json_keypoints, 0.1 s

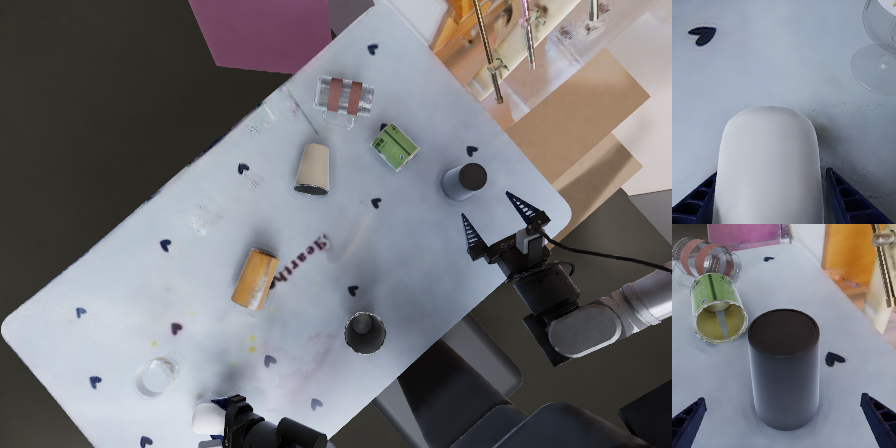R 264 -340 108, 90 -24 -35, -25 -97 0, 102. L 295 401 30, 56 57 -60, 71 -70 0, 66. Camera 407 -54 930, 4 -3 -100, -65 -76 0
{"right": {"points": [155.3, -311.8, 150.3, 279.3, -281.4, 108.1, 248.4, -399.0, 107.6]}, "left": {"points": [227.2, 332.5, 101.4, 325.4, 370.8, 29.6, 264.0, 431.5, 29.9]}}

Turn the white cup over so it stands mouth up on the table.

{"right": {"points": [155.2, -311.8, 150.2, 279.3, -281.3, 108.0, 248.3, -399.1, 107.5]}, "left": {"points": [227.6, 332.3, 101.7, 310.8, 385.3, 29.8, 279.0, 416.7, 30.0]}}
